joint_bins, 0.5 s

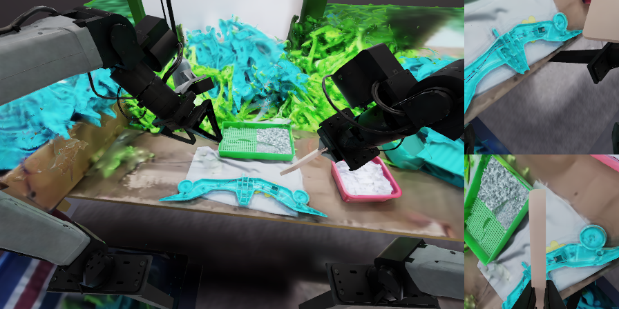R joints 36 62 61 -62 9 89, 220 -183 202, 46 14 -88, -71 -53 -46, 9. L joints -29 85 82 -71 35 -4, 219 81 233, -8 -61 -79, -47 -67 57, 97. Camera -96 2 553, 64 3 -76, 4 -100 -1

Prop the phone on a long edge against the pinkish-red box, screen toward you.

82 132 129 99 120 118 0 128 128 128 127 127 128 255
